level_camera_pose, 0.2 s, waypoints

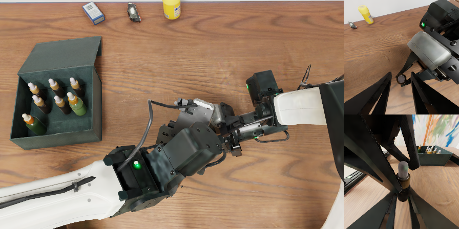R 22 623 238, -95 24 -17, -17 1 98, 22. L 19 572 238, 31 65 69, 91 0 -42, 39. Camera 711, -5 90 44, 100 5 0
R505656310405524483483501598022 L505643310531565569591500458039

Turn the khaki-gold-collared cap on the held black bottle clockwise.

R505656310405524483483501598010 L505645309530567568591501459038
